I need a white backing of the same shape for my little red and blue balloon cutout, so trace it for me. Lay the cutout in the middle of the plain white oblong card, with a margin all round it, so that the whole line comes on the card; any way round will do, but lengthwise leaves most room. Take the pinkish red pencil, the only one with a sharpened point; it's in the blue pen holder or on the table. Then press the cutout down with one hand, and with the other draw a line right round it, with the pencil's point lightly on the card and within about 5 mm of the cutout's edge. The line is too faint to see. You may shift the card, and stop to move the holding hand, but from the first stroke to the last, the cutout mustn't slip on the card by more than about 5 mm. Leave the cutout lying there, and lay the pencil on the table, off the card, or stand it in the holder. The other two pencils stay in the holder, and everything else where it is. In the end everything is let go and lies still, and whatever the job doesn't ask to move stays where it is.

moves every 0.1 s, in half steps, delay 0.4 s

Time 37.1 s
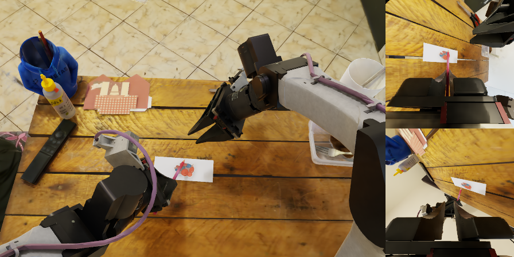C562 R502647326430571505565567464024 L492659303541559570579439505006

R537542497545486471500 L499426535471466466495
R535542496545488471500 L497434537470468470495
R530544493545488471500 L496440535467468473495
R524546490545486471493 L496442538467470473495
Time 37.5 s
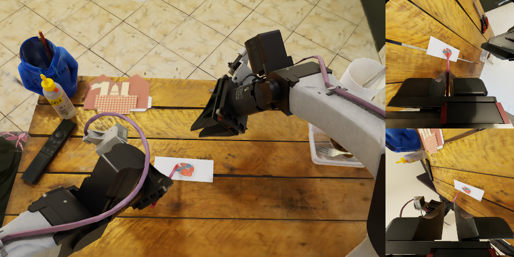C562 R505645327429569516568573489024 L489655303536572560572438531006

R523548489545488471493 L496444538469470475495
R523550489544488473492 L496446538469470475495
R523552489542490471495 L495448537469470478495
R521552490542490471494 L495450540469472478495
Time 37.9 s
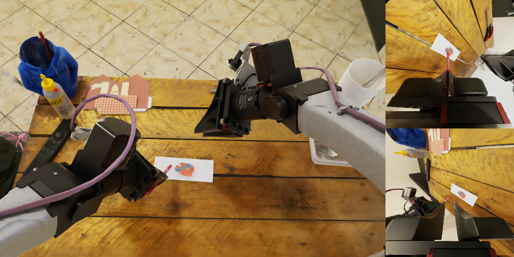C562 R506645326429565527569571513022 L486652305533582546561444556006

R518554490544492473500 L493452541469472478495
R520554491544492473500 L493456541469472480495
R520556491544492473500 L495458540469472480495
R518558493544494473495 L495460540469472480495
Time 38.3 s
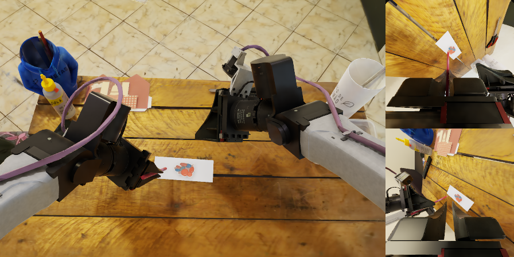C562 R505646324427559535569563537012 L484650306534590528549458576006

R517560494542494474495 L493464541469472480495
R517560494542496474493 L493468541469472483495
R517562494542496474500 L495470540467472485495
R517562494542496474500 L495474537467472485495
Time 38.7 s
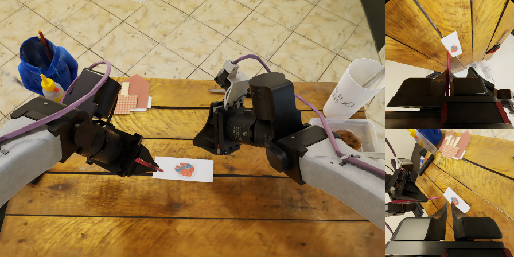C562 R503648322424551541565549559007 L482649308539592509536476590006

R517562497542498474500 L495478537467472485495
R517568500541498476500 L496482535467472485495
R518576501538498473500 L496484535466472486495
R523586500528502472500 L499488533469474489495
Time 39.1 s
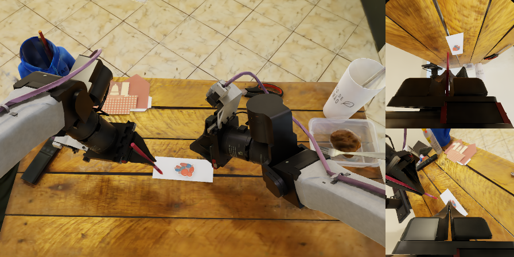C562 R500651319420541545558531575000 L481648309545589491524498597006

R523580500521504473500 L499490533474476489495
R523574503515508476500 L499488530480480492495
R521570504508512480500 L497490528490484496495
R521570504501514482500 L497492528500488497495
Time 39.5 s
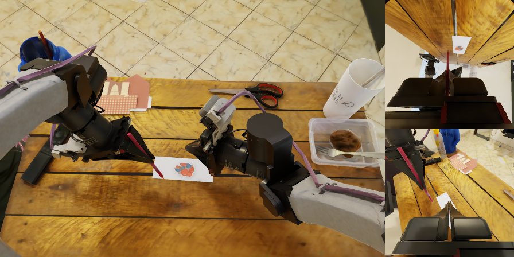C562 R498653319417530546551509586000 L480649310552581475513521597006

R523570506496516482500 L497496528504490501495
R524564504494518483500 L496498527506492503495
R525554505496518484500 L494498523506492503495
R527550504496518484500 L493496521506494503495
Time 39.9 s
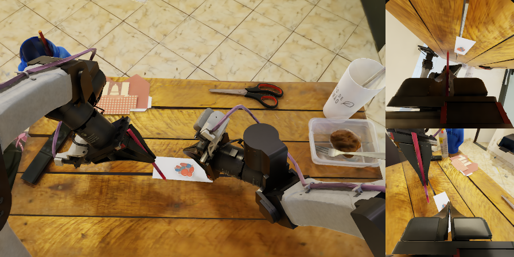C562 R497657319416528546548500588000 L481650311557576469509531594006

R528550505496518484500 L492496520504494504495
R528550505496518484500 L493496518504494504495
R528550505496518484500 L493496518504494504495
R525538505496516487500 L493496518504496504495
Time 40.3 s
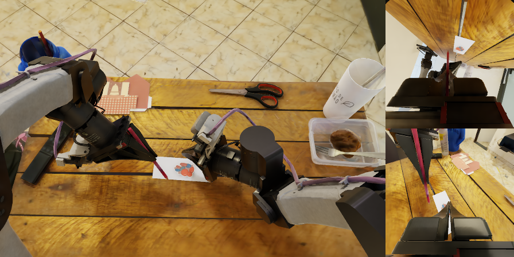C562 R496659319416528546548499588000 L482650312558576470508531595006

R518520510500514492500 L493496516506496503495
R514510511500512494500 L494496514506498503495
R509508508501508496500 L494498506
R506506506 L497498503
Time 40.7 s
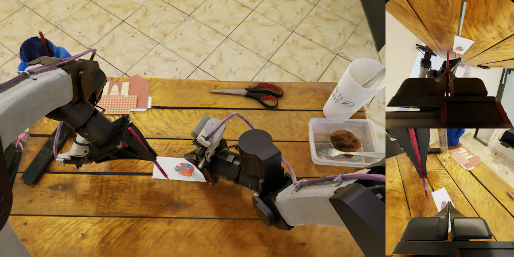C562 R498664318418533547550500587000 L481650312558576471507531595006

R503504500
hold
hold
R497496500
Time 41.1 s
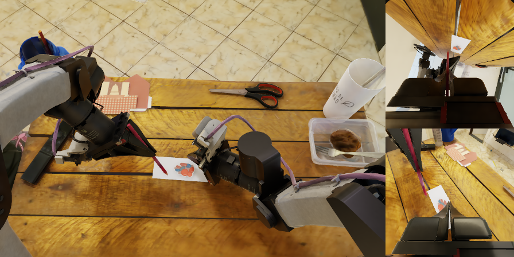C562 R500665319422535551554497584000 L481650314558577473505530595006

R497496500
R497496500
R499496499
R497496500
R497496500
hold
R500508492496500499500 L511500503504504499495
R500520483490500496500 L525504505507508496495
R501518484491500494500 L533506507508510494495
R503514489493502496500 L541510501507512493495
R504506496 L542514500506512491495
R504504499 L544516498504512490495
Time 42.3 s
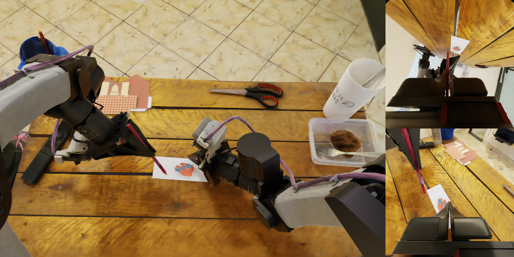C562 R499666318422537550553498585000 L482650315558578475506526596006

R504504499 L545518497501512490495
R504504499 L544520495501512490495
R504502499 L534516494499510493495
L530514493499508493495
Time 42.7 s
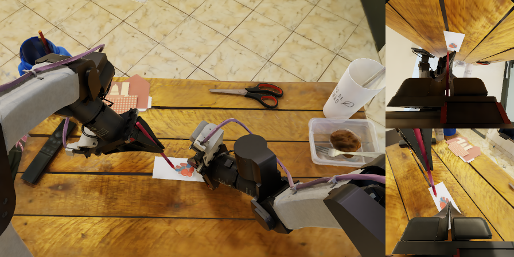C562 R499667317422538550553498585000 L486651317558579478512518598006

L528514494499508493495
L530516493499508493495
R499496501 L527516490496508493495
L521522490493506496495
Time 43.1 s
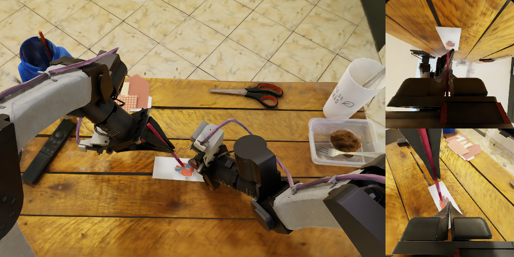C562 R500668317423539550554499584000 L491652317559578479517513598006

L515526490489504497495
L514530491489504497495
L511524491490502496495
L511518491491502497495
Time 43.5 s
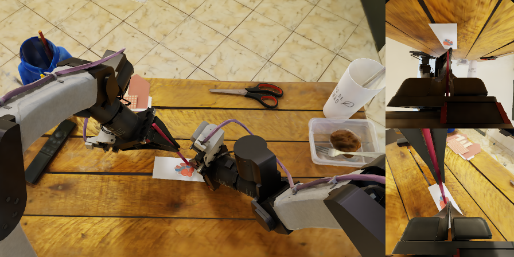C562 R500668317423539550554499584000 L493652318560578480519510598006

L511512489491502497495
L511512489491502497495
L511514489491502497495
L511512489491502497495
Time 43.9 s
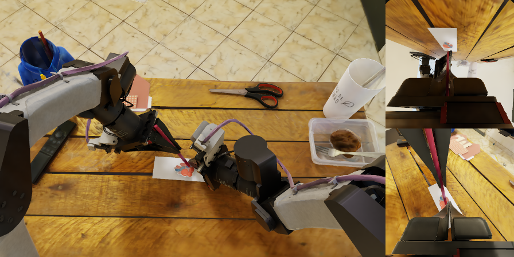C562 R500668317423539550554499584000 L494655318559578479519511597006

L510512490491502497495
L504508493494502497495
L501504496
hold
hold
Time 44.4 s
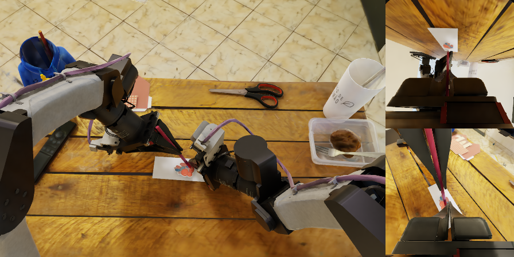C562 R500668317423539550554499584000 L495656317560577477520514597006

hold
hold
R503506497497500497500 L500502497
R504512496494500497500 L499502496499502501495
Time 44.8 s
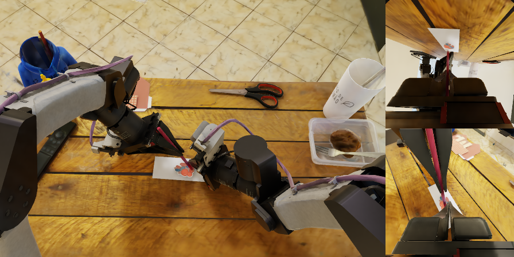C562 R500668317423539550554499584000 L495656317560576476520515597006

R506514494493500496500 L499502496
R506514494493500496500
R504514496494500497500 L500506497
R503510497494500497500 L500510500499500501495
R506516494493500496500 L497512500
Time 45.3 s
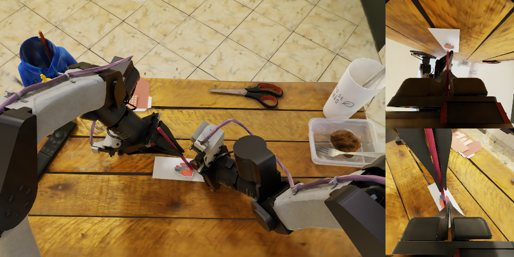C562 R501669316424542550555500584000 L495656317560576475521515597006

R506520491491500494500 L497514500496500501495
R506522491490500493500 L494512500
R506522491491500494500 L494510500497498503495
R506522491491500494500 L492506503
